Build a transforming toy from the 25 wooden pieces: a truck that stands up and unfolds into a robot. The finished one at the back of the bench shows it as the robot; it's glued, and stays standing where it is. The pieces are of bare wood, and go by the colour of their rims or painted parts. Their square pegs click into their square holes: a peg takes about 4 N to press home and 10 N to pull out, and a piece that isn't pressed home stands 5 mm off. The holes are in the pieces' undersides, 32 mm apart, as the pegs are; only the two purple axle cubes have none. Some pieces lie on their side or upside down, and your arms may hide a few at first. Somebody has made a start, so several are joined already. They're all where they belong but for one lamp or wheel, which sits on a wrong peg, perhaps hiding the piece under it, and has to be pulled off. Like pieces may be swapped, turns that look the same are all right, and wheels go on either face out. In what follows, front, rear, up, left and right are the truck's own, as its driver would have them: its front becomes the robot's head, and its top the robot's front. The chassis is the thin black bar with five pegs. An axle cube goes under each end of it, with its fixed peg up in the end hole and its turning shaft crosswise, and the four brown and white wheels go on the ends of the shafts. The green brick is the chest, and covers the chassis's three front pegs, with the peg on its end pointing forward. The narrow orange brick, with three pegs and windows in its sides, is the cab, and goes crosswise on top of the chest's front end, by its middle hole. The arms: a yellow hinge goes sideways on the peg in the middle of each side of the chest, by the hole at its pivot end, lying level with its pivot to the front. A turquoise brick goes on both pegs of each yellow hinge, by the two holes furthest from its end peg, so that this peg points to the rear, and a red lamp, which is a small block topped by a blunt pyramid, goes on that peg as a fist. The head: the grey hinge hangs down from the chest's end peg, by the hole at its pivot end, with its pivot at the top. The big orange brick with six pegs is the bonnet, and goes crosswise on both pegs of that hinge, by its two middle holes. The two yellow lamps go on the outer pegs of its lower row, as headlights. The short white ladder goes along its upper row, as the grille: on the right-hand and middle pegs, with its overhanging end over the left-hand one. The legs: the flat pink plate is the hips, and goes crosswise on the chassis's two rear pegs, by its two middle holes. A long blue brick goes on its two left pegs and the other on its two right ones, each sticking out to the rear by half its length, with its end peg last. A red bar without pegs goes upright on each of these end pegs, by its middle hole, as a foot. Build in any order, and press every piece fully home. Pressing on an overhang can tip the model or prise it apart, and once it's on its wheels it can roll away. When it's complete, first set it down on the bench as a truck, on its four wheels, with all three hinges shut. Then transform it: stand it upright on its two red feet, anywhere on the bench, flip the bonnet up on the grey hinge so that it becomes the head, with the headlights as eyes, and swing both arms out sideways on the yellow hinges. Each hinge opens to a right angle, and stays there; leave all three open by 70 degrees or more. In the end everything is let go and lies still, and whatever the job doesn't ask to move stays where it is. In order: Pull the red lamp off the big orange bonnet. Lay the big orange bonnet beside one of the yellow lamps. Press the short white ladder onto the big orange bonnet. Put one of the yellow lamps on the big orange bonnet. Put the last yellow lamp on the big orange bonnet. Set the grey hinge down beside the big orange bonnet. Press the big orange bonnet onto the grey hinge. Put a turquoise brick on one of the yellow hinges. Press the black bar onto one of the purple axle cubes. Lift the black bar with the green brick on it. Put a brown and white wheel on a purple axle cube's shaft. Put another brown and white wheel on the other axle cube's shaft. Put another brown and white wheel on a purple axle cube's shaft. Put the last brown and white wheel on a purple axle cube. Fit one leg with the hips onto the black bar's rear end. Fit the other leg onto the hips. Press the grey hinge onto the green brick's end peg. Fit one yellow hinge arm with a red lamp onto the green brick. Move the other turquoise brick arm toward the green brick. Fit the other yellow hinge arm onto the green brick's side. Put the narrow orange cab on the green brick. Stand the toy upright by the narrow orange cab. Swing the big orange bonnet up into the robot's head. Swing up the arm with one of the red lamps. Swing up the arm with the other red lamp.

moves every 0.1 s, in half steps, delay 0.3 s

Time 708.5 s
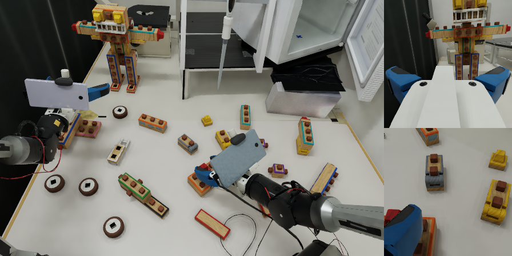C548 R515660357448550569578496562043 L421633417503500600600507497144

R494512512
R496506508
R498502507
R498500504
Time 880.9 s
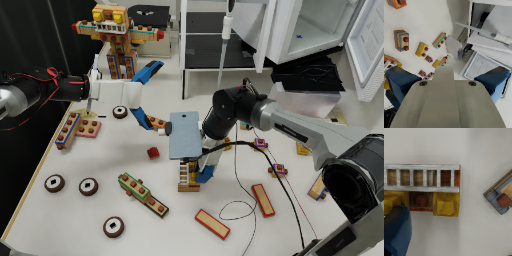C548 R512663348478598499497500600016 L487624387580544540516419556047

hold
R506512495498498497490
R514526492495498494490
R519530488494498492490
R523536484493498491490
R523534484491498489490
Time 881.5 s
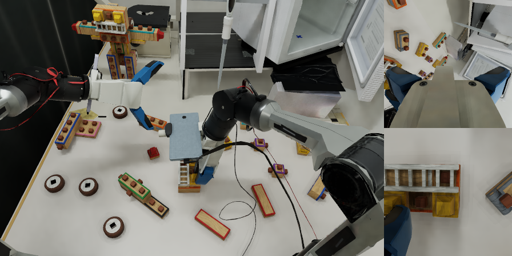C548 R512663348478598499497500600016 L487624387580544540516419556047

R525532483491498489490
R524532481491498489490
R522532483491498489490
R514520489495498494490
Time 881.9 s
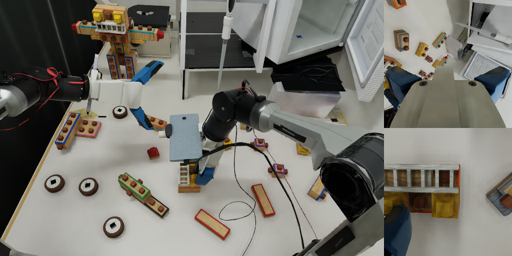C548 R512664348478598499497500600016 L487624387580544540516419556047

R505508496499500498490
R500500497
R498490501500500500490
R500492500
R498492501
R498492504
R498492504
R498492504
R498492504
R498496504
R498498501
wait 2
R508512497498494497490
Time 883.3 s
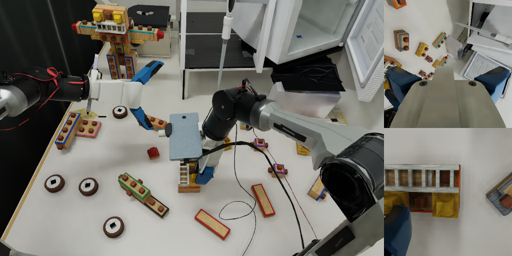C548 R512663348478598499496501600016 L487624387580544540516419556047

R514526492496488495490
R519532488494484492490
R523538484491484489490
R525538483491492489490
R525536483491498489490
R522534483493504491490
R522534483493508491490
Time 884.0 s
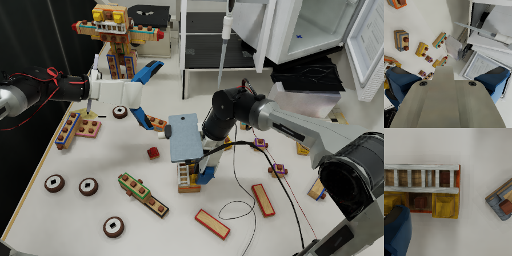C548 R512664348478598498492500600016 L487624387580544540516419556047

R522534483493510491490
R524534481493512491490
R525534480493512491490
R525534480493512491490
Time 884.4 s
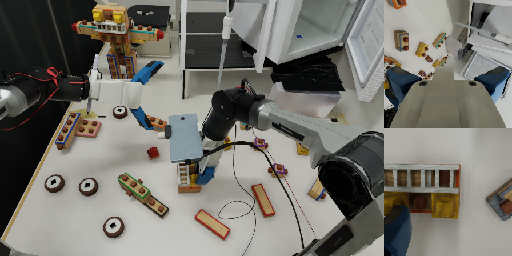C548 R512664348478598498493501600016 L487624387580544540516419556047

R524534481493512491490
R524534481493514491490
R516522488495506494490
R506508495499498498490
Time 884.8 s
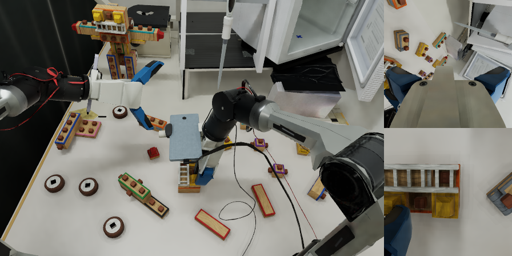C548 R512664347478598499498501600016 L487624387580544540516419556047

R503500498500492500490
R498490501501490502490
R500492500502492499490
R500494503
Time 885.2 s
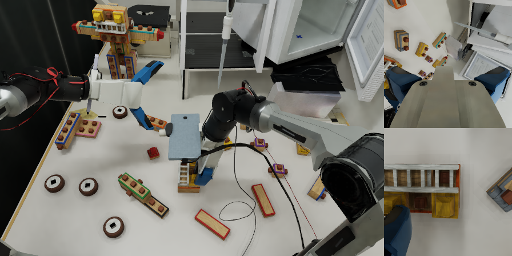C548 R511664347478597499501501600016 L487624387580544540516419556047

hold
hold
hold
R509514495498492497490
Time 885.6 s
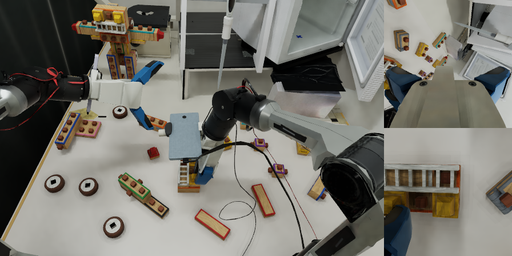C548 R511663348478598499498501600016 L487624387580544540516419556047

R518530491495486494490
R523538484493482491490
R530544479490482487490
R531546475487490487490
R530544474487498487490
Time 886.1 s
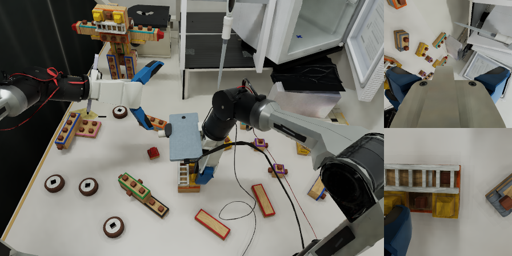C548 R512664348478598499494500600016 L487624387580544540516419556047

R530542474487506487490
R529542475489510489490
R529540475489512489490
R530540474489512489490
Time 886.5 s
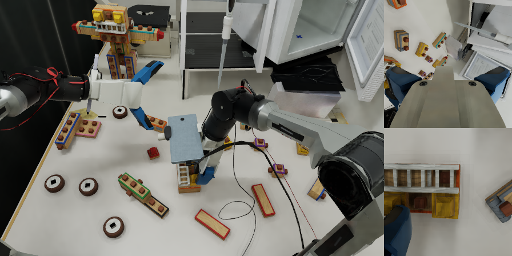C548 R512665348479598498490500600016 L487624387580544540516419556047

R530540474489514489490
R530540474490514487490
R529540475490514487490
R529538475490514487490
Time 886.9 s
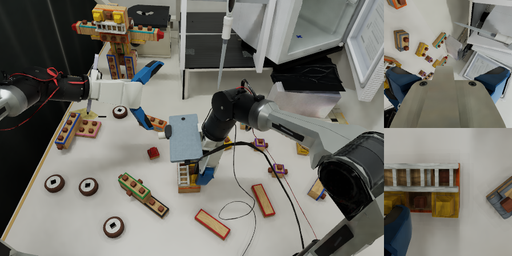C548 R512665348478598498494501600016 L487624387580544540516419556047

R517522486495508494490
R505506496499500498490
R502498499498496501490
R497488500500492503490
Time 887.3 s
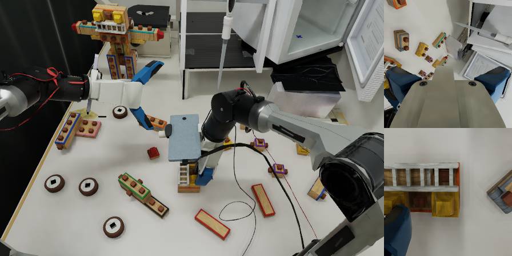C548 R512665347479598499500501600016 L487624387580544540516419556047

R498490501501494502490
R497492502
R495492504
R495492504
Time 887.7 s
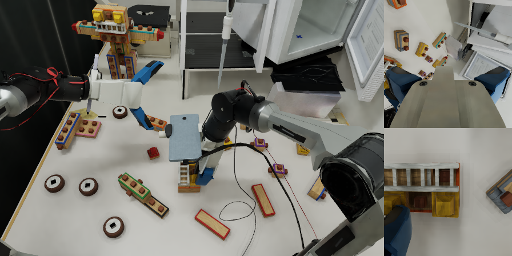C548 R512665348479598499498500600016 L487624387580544540516419556047

R494492502
R495492504
R495492504
R494494502
R497496502
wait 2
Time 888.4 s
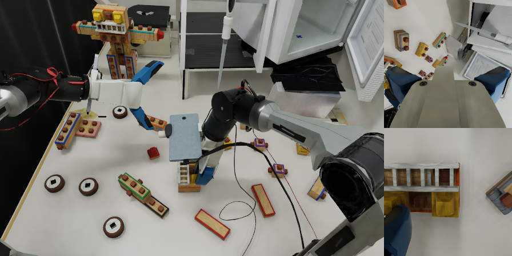C548 R512664348479598499497500600016 L487624387580544540516419556047

hold
R500498500501500502531
R500498500500500500531
R500498500500500500523
hold
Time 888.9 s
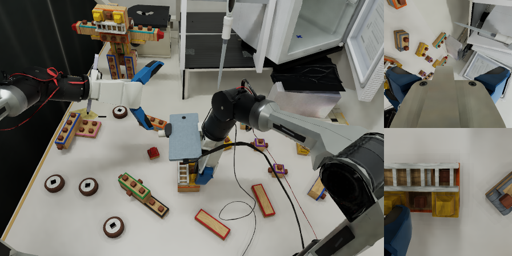C548 R512664348478598499497500600020 L487624387580544540516419556047

R503502498
R503502498
R503502498
R506480501500498500500
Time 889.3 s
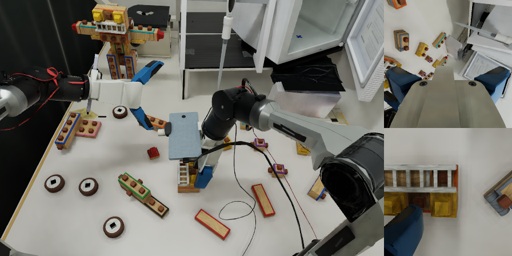C548 R511663348478597499497500600046 L487624387580544540516419556047

R508458504502496499500
R509454521506480498500
R510462538512468496500
R513478549516458495500
R512492551515454493500
R514502553515452490500
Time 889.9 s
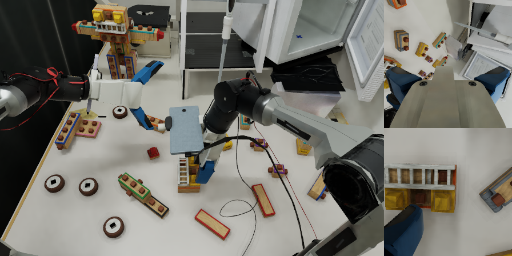C548 R512657350477597500492498600046 L487624387580544540516419556047

R512504554514452489500
R512504554514454489500
R512504554515454490500
R511506553517454489500
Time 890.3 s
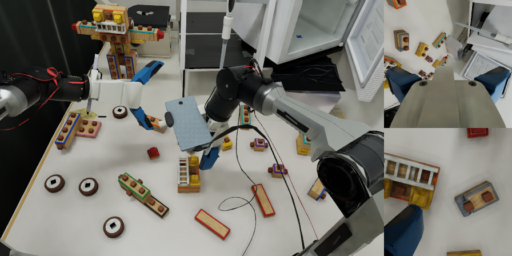C548 R512654358478597504468489594046 L487624387580544540516419556047

R510508551516452488500
R508508549516452488500
R507508548514452489500
R507510541514452489500
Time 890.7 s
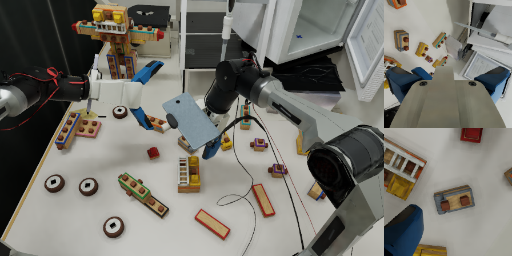C548 R513654366480598507445483582046 L487624387580544540516419556047

R504512538514452489500
R500512536513452487500
R497512535511452489500
R496514531511452489500
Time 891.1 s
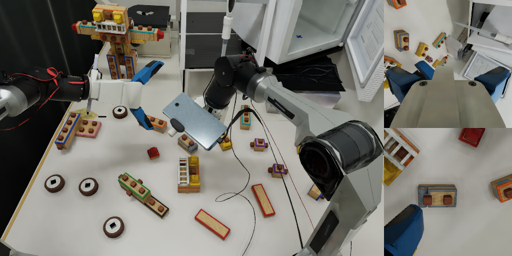C548 R513654373481598510425479563046 L487624387580544540516419556047

R495516527511452489500
R494516525513452490500
R491516525513452490500
R489514524513452490500
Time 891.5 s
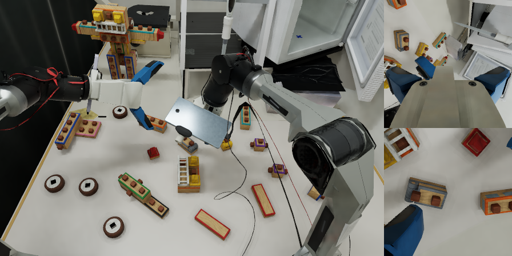C548 R512655378483598512411479540046 L487624387580544540516419556047

R487514526513452490500
R484514525514452492500
R484514525514452492500
R481514525514450492500
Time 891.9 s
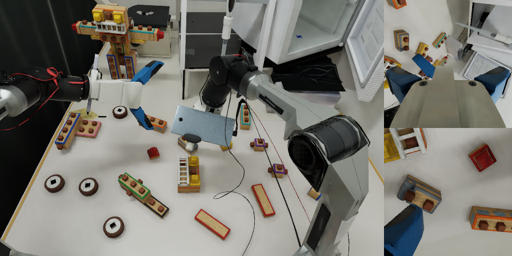C548 R511656380483598512403482514046 L487624387580544540516419556047

R478512527515450490500
R478512527517452492500
R478512527517452492500
R475512527517450492500
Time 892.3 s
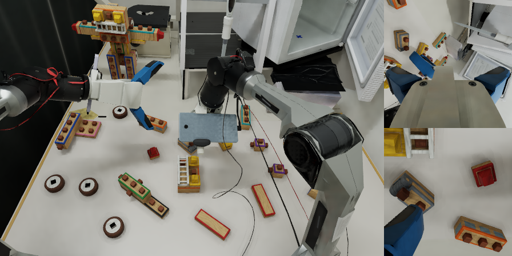C548 R509658382484598513402485491046 L487624387580544540516419556047

R475512527515450493500
R480510523512466496500
R482508522512470496500
R480508520512468496500
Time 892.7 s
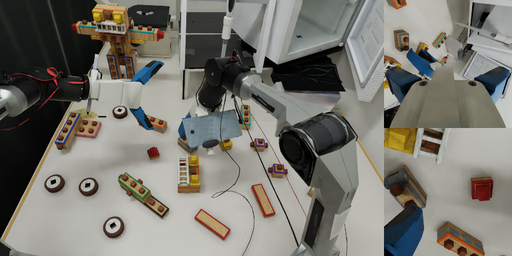C548 R507660384483598515408490462046 L487624387580544540516419556047

R480508520512470496500
R479510519513466494500
R478510520513464494500
R479508519512468496500
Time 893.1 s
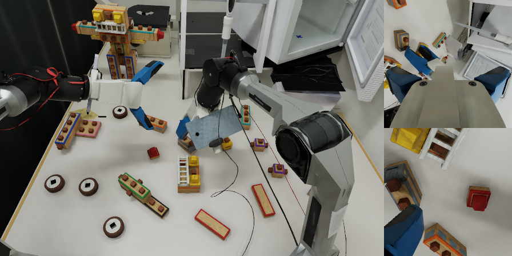C548 R505661386483597515416494446046 L487624387580544540516419556047

R484506518510478497500
R490504516507490499500
R491504515506494501500
R491504515506496501500
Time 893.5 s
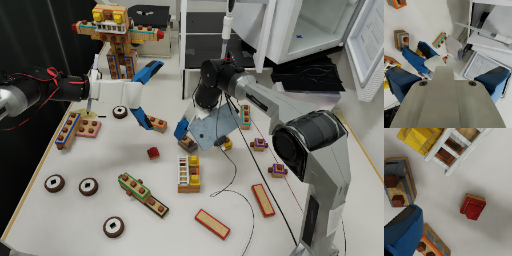C548 R503662386482597516427497432046 L487624387580544540516419556047

R491504515
R493504511
R495502507
hold
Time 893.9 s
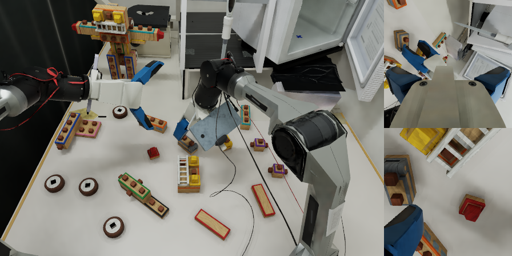C548 R502662387481597516429498430046 L487624387580544540516419556047

hold
hold
hold
R500518503502500499508
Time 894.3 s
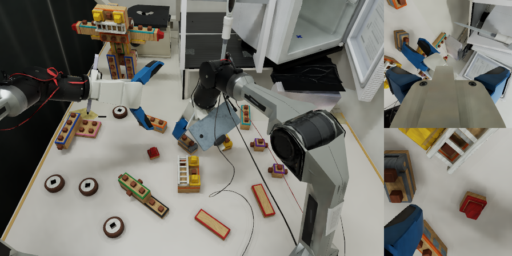C548 R501662388481597518429499429046 L487624387580544540516419556047

R498534507502500499508
R498538504
R502542499
R502538496
R502534496
R501530494
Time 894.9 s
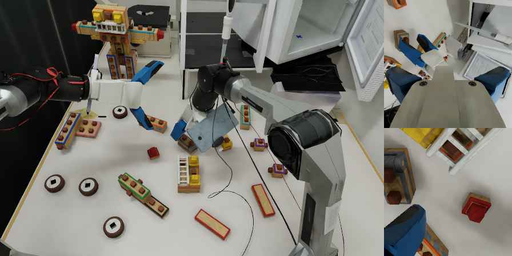C548 R501666390481596520429500429053 L487624387580544540516419556047

R501528494
R499526493
R499526493
R501524492
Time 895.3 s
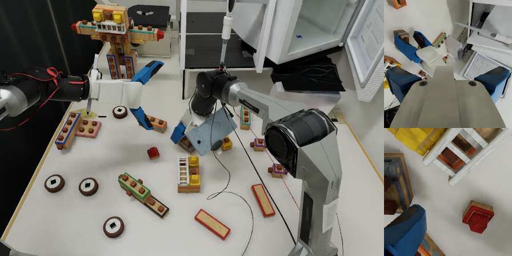C548 R500670391481596520429501429053 L487624387580544540516419556047

R501520492
R503514490
R503510490
R503510490
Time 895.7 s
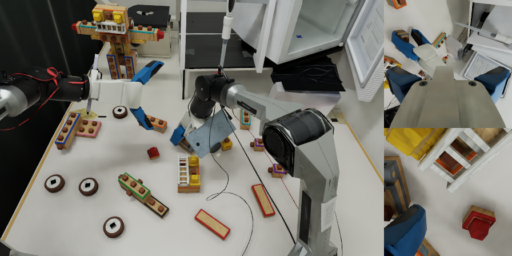C548 R500673391481596520429501429053 L487624387580544540516419556047

R503508490
R503508490
R503508490
R501504494
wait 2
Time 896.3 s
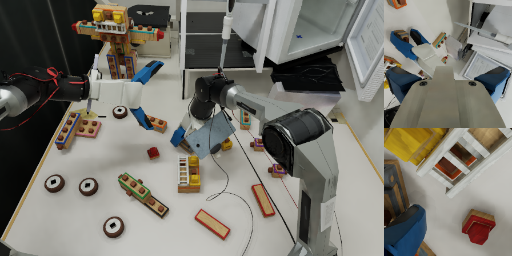C548 R500674391482596520429501429053 L487624387580544540516419556047

hold
R500498500501500502460
R500498500501500502460
R500498500501500502462
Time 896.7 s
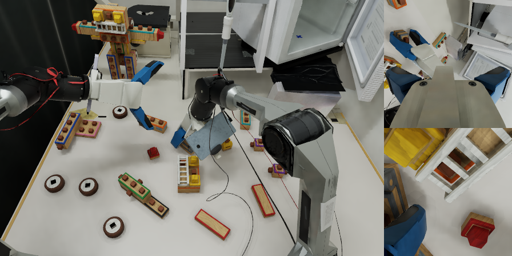C548 R501674390482597519429501429053 L487624387580544540516419556047

R498496501500500500472
R500498500500500500472
R500498500498500501472
hold
